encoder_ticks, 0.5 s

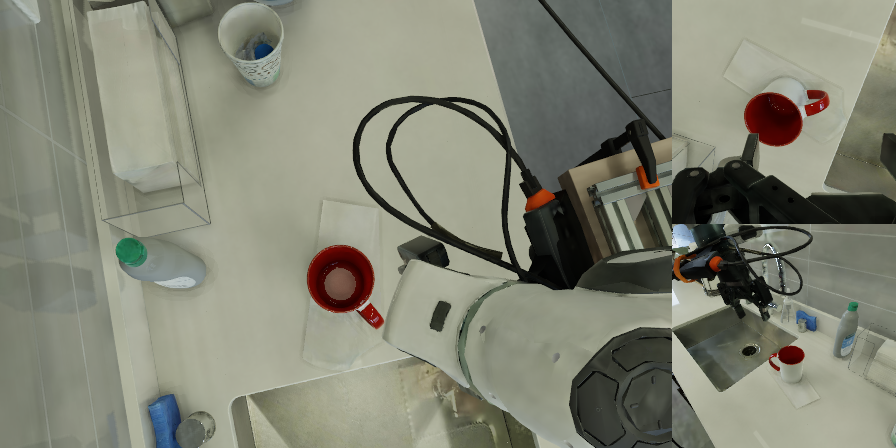R joints -8 -20 -7 -136 -15 125 -15, 458 -159 259, 11 -21 -97, -15 96 -23, 84. Camera 554 -162 889, -5 -17 -99, -96 28 0
1959,1823,1973,505,1878,3468,1875,84

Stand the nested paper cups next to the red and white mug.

1938,1882,1896,530,1870,3533,1705,34
